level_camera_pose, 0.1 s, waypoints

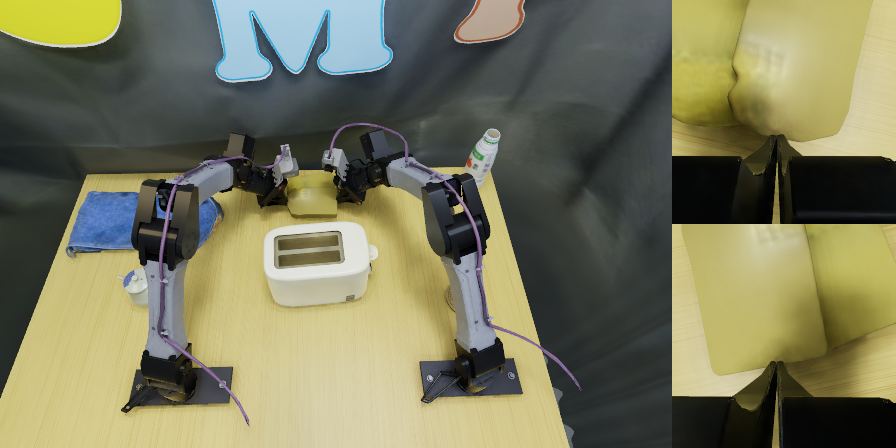R 7 884 641, -76 64 14, 19 1 98, 0. L -137 886 636, 74 64 19, 26 -2 -97, 0. Camera 923, 0 84 54, 100 0 0
R502721410424564514519501598000 L466721409574564519526498403000

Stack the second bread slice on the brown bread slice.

R501720410422561512516501599000 L467721408577561517523498403000
